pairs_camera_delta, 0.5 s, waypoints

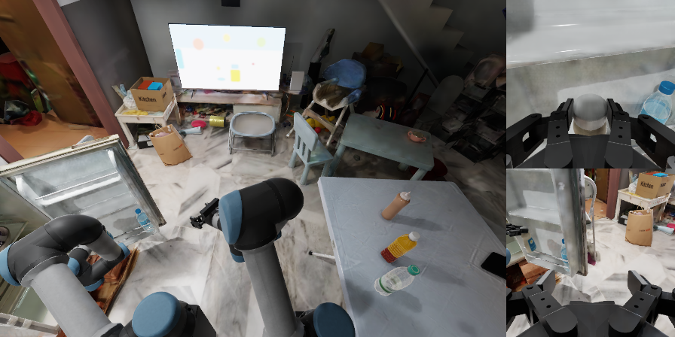R -253 201 1024, -71 -9 70, 62 -56 55, 85. L -838 329 1178, -21 -34 92, 97 -17 17, 38. Camera 1678, 3 -69 -72

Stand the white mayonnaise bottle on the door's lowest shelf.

R: position x=+0 y=+0 z=+0 grip=+1 | L: position x=-28 y=-33 z=+42 rotation rx=+0.6 ry=+0.2 rz=+0.5 grip=-38
